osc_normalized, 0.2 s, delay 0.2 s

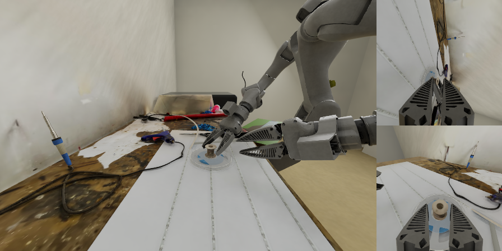R 322 322 56, 41 71 -57, 86 -50 0, 72. L 195 432 137, 90 -24 -38, 36 -10 93, 30. Camera 176 886 327, 39 -88 -28, -91 -41 -1

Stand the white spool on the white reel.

[-0.025, -0.043, 0.141, 0.020, -0.005, 0.002, -0.21, 0.000, 0.000, 0.000, 0.000, 0.000, 0.000, 0.44]
